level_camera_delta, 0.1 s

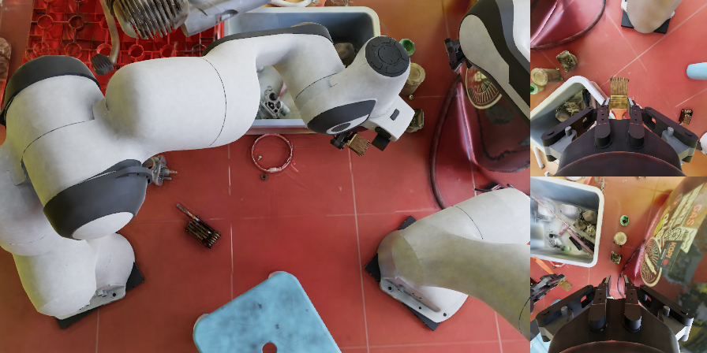R 401 862 482, -1 100 0, 98 1 22, 24. L 193 986 379, 0 100 1, -57 1 -82, 32. Camera 1185, 2 96 28, 100 -2 0

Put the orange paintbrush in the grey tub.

R500500500500500500501 L501501564499487500468
